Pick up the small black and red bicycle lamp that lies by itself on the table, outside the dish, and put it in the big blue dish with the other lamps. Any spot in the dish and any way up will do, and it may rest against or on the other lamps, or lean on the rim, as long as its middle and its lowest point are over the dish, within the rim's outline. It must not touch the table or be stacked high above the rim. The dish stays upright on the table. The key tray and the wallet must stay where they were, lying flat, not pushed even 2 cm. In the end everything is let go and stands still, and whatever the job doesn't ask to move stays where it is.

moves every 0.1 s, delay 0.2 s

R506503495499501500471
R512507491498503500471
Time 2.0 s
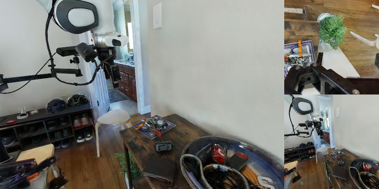C519 R461536399496596527448474581088e389425303

R522513483497505500472
R531517476496507500490
R537520472495508500500
R539521472494508499500
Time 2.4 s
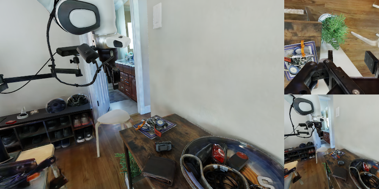C519 R463538397495596527450475583059e390425303

R539521474494508499500
R538520476494508499500
R539519478494508500500
R540519478494509500500
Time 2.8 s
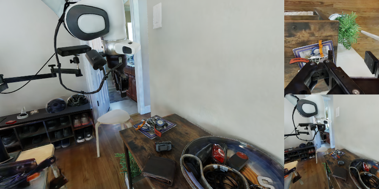C519 R473544388497598522456479587059e395426306

R541519478494509500500
R541520478495509499500
R541521478495508499500
R540521478494508499500
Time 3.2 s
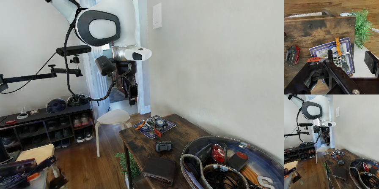C519 R482550381498599517463483591059e401427309

R540522478494508500500
R540522478494509500500
R540523478494509499500
R540524478494509499500
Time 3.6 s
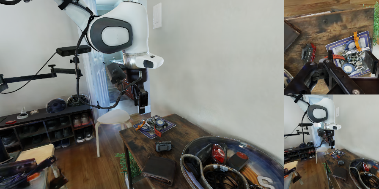C519 R492557373498599512470488595059e409428312

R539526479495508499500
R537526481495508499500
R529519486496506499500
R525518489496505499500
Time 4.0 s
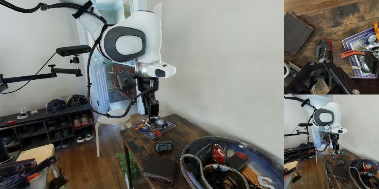C519 R501564366499600507478493597059e417431315

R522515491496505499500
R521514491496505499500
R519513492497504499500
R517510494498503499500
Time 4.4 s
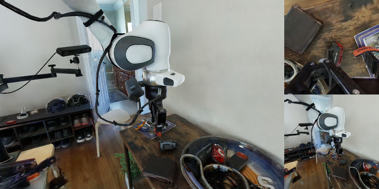C519 R506570363498600504482496598059e423434317

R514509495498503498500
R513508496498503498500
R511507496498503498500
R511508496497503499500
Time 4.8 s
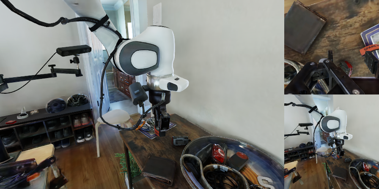C519 R509574361498600503485497599059e426436318

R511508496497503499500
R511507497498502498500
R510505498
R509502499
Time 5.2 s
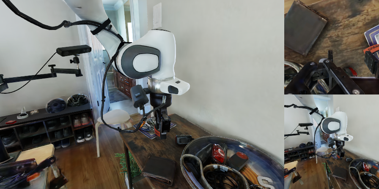C519 R510576360498600502487498599059e428437319

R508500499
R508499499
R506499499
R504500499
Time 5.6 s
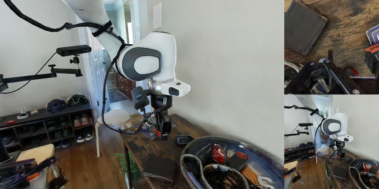C519 R510577360499600501487499599059e429438320

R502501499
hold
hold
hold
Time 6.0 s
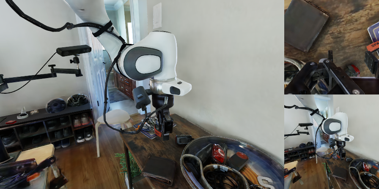C519 R512577360500600500488500599059e429438320

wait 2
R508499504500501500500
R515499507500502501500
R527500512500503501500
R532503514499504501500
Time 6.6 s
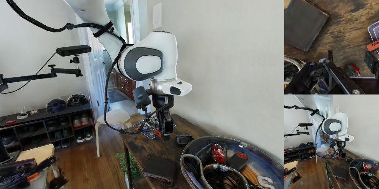C519 R513577360501600501488499599059e430439320

R527504511499503502500
R524505511499503502500
R521505510499503503500
R519504509499503503500
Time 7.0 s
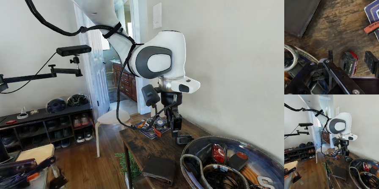C519 R522577364502600501492499600059e434442322

R516502508500502502500
R511501507
R508501506500502502500
R506501505500502503500
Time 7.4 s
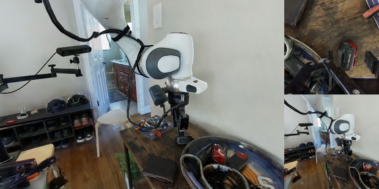C519 R527578366502600500494500600059e438446324

R506500505500502503500
R506500505500501503500
R506501505
R505501505
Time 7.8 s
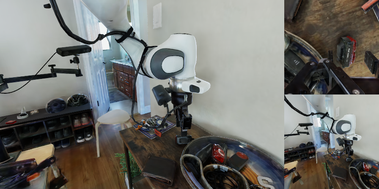C519 R531579367502600500495500600059e440448326

R502500504
R500500503
R498499502
R497498502
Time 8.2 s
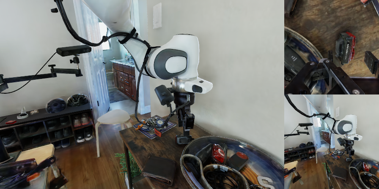C519 R533579368502600500495500600059e442450326

R496498502
R496498502
R497498502
R497499502
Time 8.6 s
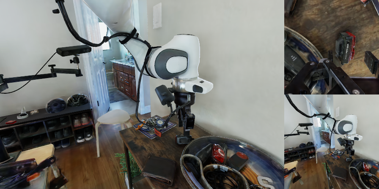C519 R533579368501600500495501600059e442450326

R498499502
R498500502
R499500502
hold
